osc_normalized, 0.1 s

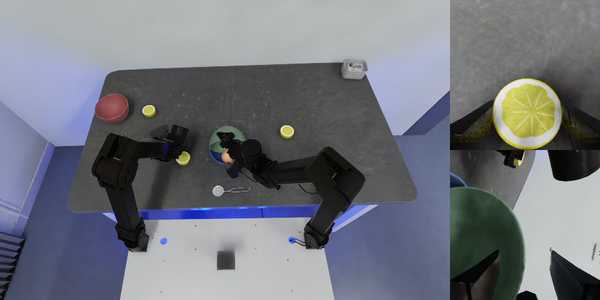R 338 8 162, 75 62 -22, -2 36 93, 45. L 404 257 19, 58 41 -70, 59 -81 1, 60. Camera -163 -17 920, 51 2 -86, -1 -100 -2

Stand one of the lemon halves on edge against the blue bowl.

[-0.038, -0.029, 0.005, 0.000, 0.000, 0.000, -0.04, -0.004, -0.003, 0.049, -0.001, 0.005, 0.003, -0.13]
